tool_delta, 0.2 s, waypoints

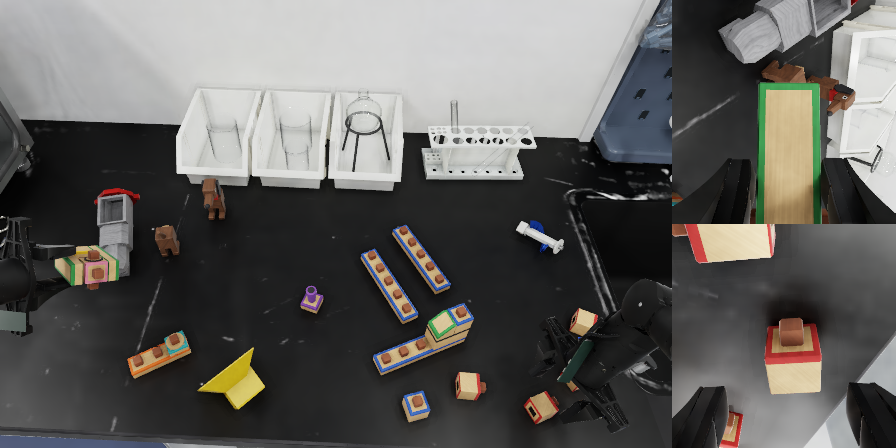R 320 704 274, -27 96 -7, 35 3 -94, 55. L -405 591 419, 32 63 71, 11 -77 63, 31. Camera 766, 0 76 65, 100 0 0

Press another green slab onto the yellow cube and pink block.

R499500500500499500501 L490498494493492472469
